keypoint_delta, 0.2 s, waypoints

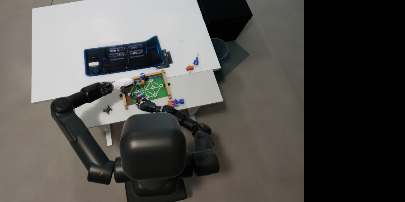R -92 1108 385, -51 45 73, -86 -25 -45, 16, tips -33 90 167, -36 132 177, -33 94 115, -52 95 113, -70 99 108. L -102 1018 395, 66 64 -39, 51 0 86, 50, tips 3 83 165, 5 153 179, 14 99 112, 32 102 111, 50 107 111. Camera 1151, -1 95 31, 100 1 0

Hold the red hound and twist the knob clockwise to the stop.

R500500500522506512478494489t500499500i500502500l500500500 L499501499501501507494500495t500500500i500499500
